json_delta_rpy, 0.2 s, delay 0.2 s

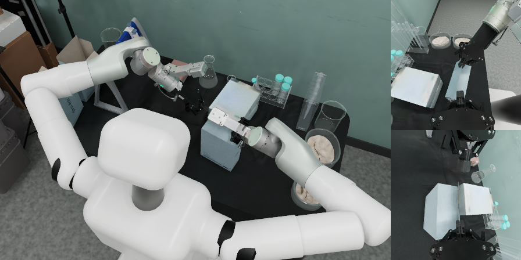R 426 -70 233, 50 50 -71, 85 -13 51, 1. L 422 40 283, 10 -76 -64, -99 -13 1, 0. Camera -250 -233 1255, 50 23 -83, 42 -91 0

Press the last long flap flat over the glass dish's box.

{"right": {"position": {"x": 0.1, "y": 0.4, "z": -0.2}, "rotation": {"roll": -0.1, "pitch": 0.1, "yaw": 0.1}, "grip": 0.00}}
